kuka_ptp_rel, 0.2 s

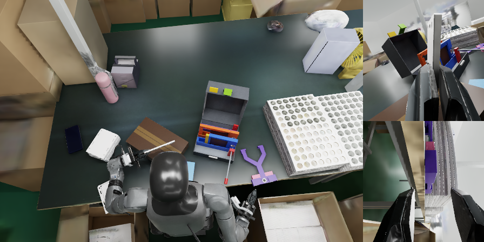R joints 30 -14 -12 41 -60 -18 -69, 52 -365 8, 85 -53 -1, 0 -1 100, 36. L joints -9 44 -9 18 -55 -44 -80, 231 130 166, 24 -94 25, -88 -32 -34, 6. Camera -131 -30 1120, 47 0 -88, -5 -100 -2

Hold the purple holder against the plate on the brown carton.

R: PTP_REL {A1 0.05, A2 0.01, A3 0.03, A4 -0.13, A5 0.04, A6 0.02, A7 0.08}
R: GRIP(36.5)
L: GRIP(0.0)
